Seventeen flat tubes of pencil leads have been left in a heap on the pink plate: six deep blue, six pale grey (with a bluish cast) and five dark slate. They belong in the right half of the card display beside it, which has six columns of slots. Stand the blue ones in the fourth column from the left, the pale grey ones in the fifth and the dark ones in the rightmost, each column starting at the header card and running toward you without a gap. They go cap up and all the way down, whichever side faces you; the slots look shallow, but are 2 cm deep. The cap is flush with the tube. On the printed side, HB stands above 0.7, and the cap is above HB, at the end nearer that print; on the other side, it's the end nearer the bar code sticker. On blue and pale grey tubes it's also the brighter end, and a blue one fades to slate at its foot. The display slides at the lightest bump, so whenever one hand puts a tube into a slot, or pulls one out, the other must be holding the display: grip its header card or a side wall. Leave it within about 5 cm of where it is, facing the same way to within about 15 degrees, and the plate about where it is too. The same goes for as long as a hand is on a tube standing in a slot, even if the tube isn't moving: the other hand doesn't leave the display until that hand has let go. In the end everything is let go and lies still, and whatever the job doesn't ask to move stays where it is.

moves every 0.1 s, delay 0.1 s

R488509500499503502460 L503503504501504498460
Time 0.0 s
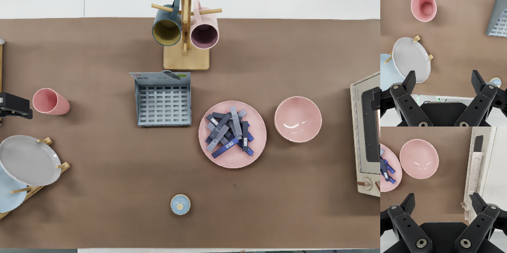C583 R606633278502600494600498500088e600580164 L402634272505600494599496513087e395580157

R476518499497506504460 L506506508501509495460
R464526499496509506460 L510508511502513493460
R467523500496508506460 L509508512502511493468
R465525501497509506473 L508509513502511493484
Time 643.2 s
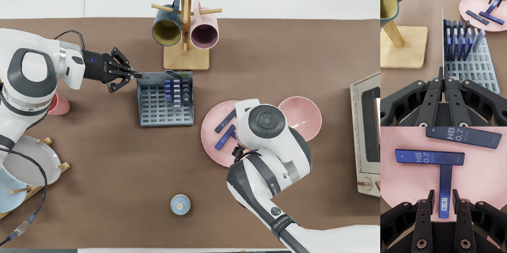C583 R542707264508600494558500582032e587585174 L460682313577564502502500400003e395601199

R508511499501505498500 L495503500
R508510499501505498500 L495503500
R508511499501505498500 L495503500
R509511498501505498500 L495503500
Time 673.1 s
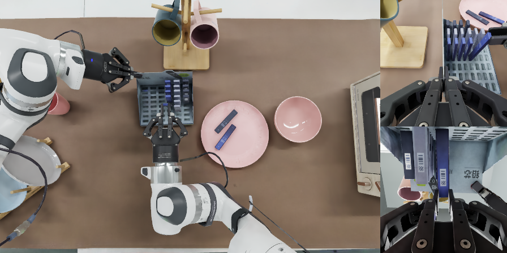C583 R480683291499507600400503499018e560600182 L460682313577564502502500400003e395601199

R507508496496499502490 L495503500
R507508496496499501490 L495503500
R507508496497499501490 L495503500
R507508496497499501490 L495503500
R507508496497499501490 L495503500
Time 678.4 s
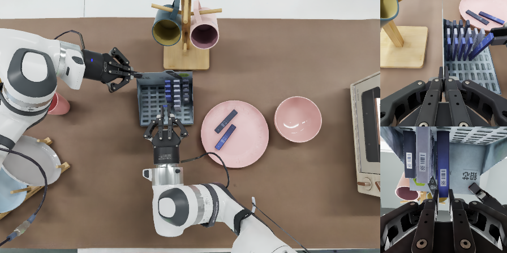C583 R480684289497509600400507496018e561599181 L460682313577564502502500400003e395601199

R503492506501504496490 L495503500
R503492506501504496490 L495503500
R503492506501504496490 L495503500
R503492506501504496490 L495503500
R502492505501504498490 L495503500
R499493503 L495503500
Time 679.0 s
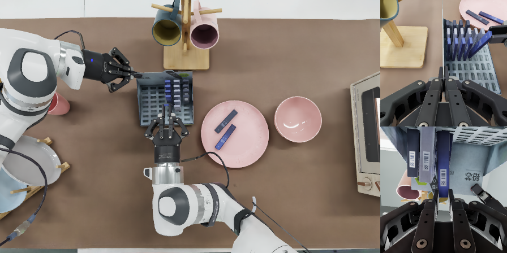C583 R481683290499509600401510498018e561599182 L460682313577564502502500400003e395601199

R497496501 L495503500
R497498499 L495503500
R498501499 L495503500
R499502500 L495503500
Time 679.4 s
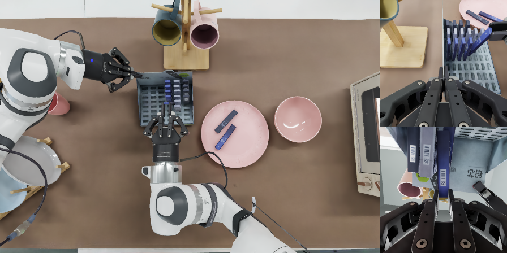C583 R481681291501508600401511500018e561599181 L460682313577564502502500400003e395601199

R499502501 L495503500
L495503500
L495503500
L495503500
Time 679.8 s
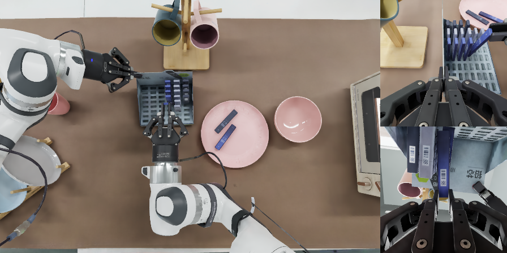C583 R481682291501508600401511500018e560599181 L460682313577564502502500400003e395601199

L495503500
L495503500
L495503500
L495503500
L495503500
L495503500
L495503500
L495503500
R501503499 L495503500
R501507499 L495503500
R501509499 L495503500
R501511499 L495503500
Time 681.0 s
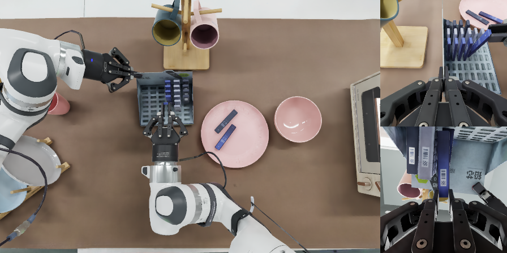C583 R481682291501509600401511500018e560599182 L460682313577564502502500400003e395601199

R501508499 L495503500
R500506499 L495503500
R500505499 L495503500
R500505499 L495503500
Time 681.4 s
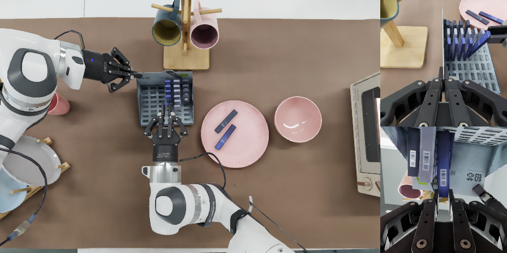C583 R481683291502508600401511501018e560600182 L460682313577564502502500400003e395601199

R500505497 L495503500
R500504495 L495503500
R500504493 L495503500
R500504490 L495503500
R499504491499498502490 L495503500
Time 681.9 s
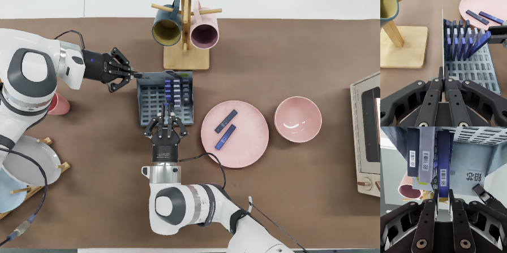C583 R481683291502508600401511501018e559600182 L460682313577564502502500400003e395601199

R498504493499498504490 L495503500
R498504494499498505490 L495503500
R497504495499497506490 L495503500
R497504495499497505490 L495503500
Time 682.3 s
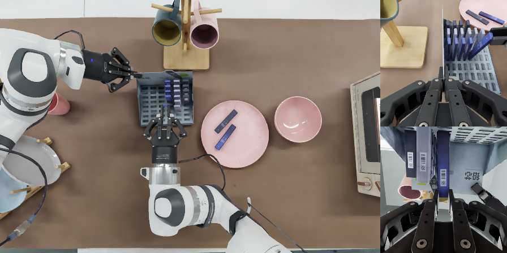C583 R480684290501508600400507501018e559600182 L460682313577564502502500400003e395601199

R498504495499497504490 L495503500
R501505496499497503490 L495503500
R504506496499497502490 L495503500
R506507497499497502490 L495503500
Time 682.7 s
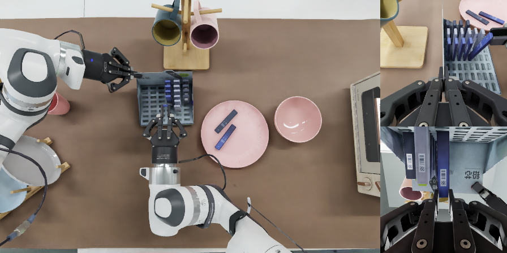C583 R480684290501508600400504501018e559600182 L460682313577564502502500400003e395601199

R507507497499496502490 L495503500
R507507497498496501490 L495503500
R507507498498496501490 L495503500
R507507498497496501490 L495503500
